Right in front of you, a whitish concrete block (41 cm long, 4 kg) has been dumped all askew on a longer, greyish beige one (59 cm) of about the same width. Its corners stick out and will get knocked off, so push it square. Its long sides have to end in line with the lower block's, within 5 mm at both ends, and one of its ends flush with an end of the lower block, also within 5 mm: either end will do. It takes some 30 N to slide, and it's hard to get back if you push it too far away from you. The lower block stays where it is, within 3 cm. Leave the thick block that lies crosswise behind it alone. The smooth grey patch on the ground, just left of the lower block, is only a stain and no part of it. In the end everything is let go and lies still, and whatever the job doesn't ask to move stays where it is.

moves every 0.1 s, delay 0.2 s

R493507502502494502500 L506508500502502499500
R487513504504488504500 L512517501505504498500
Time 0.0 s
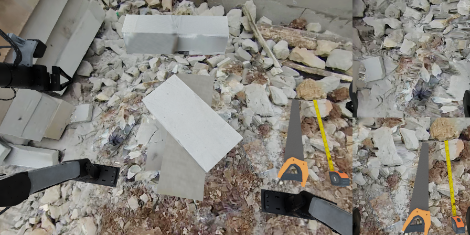C570 R618605295507587548599499488098 L397606323506588547599499489098

R475522507507479507500 L520529501509507497500
R467523511511472508500 L528532504514509496500
R460525516515468509500 L532531509517509495500
R456526519517466509500 L533529514518509495500
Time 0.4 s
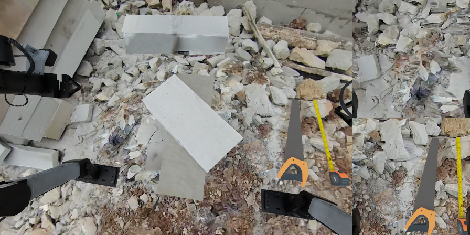C570 R613614294495588547600506501098 L401618321510588547599497484098

R453527522518465510500 L532528518519508494500
R451526523519464510500 L532528518519507494500
R448526523520464511500 L533528517519507494500
R447527522520464511500 L534526517519506493500
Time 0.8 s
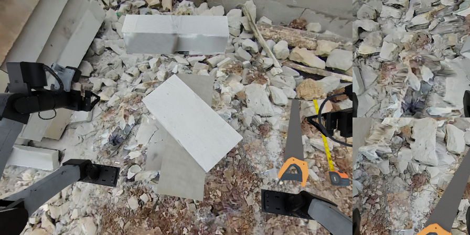C570 R601629297471583548594516530098 L411633320518582553596496473098

R447529522519464512500 L533525518519506493500
R448531523519465512500 L531524519519505493500
R449531522519465513500 L531523519520505493500
R449530520519465513500 L531521519520505493500
